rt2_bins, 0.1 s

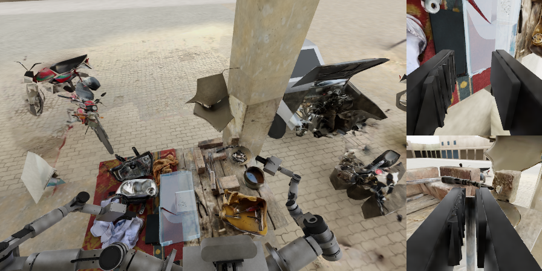R 651 -400 120, 66 75 -6, 75 -66 0, 8. L 255 468 187, 7 -64 -77, 6 -76 64, 30. Camera -122 73 1206, 70 -4 -72, -7 -100 -1

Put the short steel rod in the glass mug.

0 128 128 128 129 128 128 175 128 128 128 128 128 128 153
